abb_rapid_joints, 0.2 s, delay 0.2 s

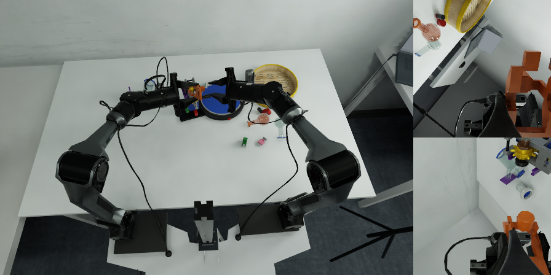R joints 17 87 -70 64 36 42, 376 -49 281, 51 74 -44, -61 -5 -79, 34. L joints -15 95 -68 -91 50 -16, 378 14 271, 36 -90 -24, 61 3 79, 41. Camera -144 -4 924, 46 -1 -89, -6 -100 -1
T_ROB_R: MoveAbsJ [17.4,87.2,-69.9,64.2,36.4,41.8], vmax, fine, tool0;
T_ROB_R: g_MoveTo 33.6;
T_ROB_L: MoveAbsJ [-15.2,95.0,-68.2,-91.2,49.8,-16.4], vmax, fine, tool0;
T_ROB_L: g_MoveTo 41.1;

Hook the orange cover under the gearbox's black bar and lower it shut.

T_ROB_R: g_MoveTo 34.4;
T_ROB_L: MoveAbsJ [-14.9,95.0,-68.3,-91.8,49.9,-16.0], vmax, fine, tool0;
T_ROB_L: g_MoveTo 26.9;
